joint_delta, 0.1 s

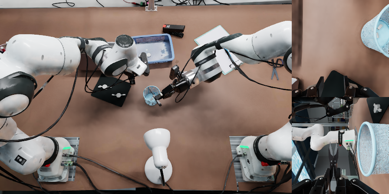R joints 4 38 32 -128 84 108 -71, 247 -15 155, -49 87 0, -1 0 -100, 17. L joints -32 19 -14 -125 7 143 28, 385 124 85, -1 0 -100, -98 -18 1, 42. Camera -46 29 1028, 32 2 -95, -1 -100 -2

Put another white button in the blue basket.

R500500500500500500500499 L520416487370481555541499
